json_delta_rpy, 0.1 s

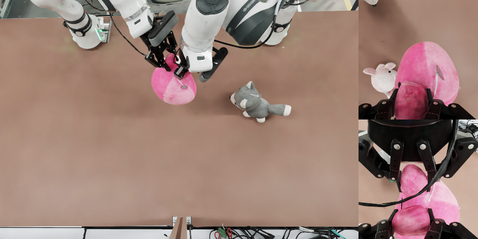R 415 -18 368, 31 45 -83, 84 -54 2, 50. L 446 27 366, -12 -17 -98, 83 -56 0, 46. Camera 875 27 1041, -34 -3 -94, 0 100 -3

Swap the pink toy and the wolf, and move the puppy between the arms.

{"right": {"grip": 0.12}, "left": {"grip": 0.16}}
